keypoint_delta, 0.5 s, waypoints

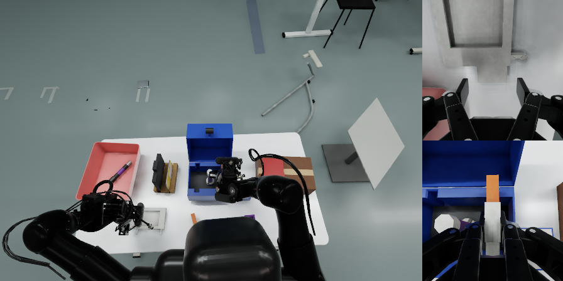R 47 998 404, -2 83 56, 100 3 0, 19. L -378 1107 205, -10 100 0, -2 0 -100, 65. Camera 1157, -1 87 49, 100 1 0

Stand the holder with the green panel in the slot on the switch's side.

R498501500520499502481498503 L500500500500500496501500505
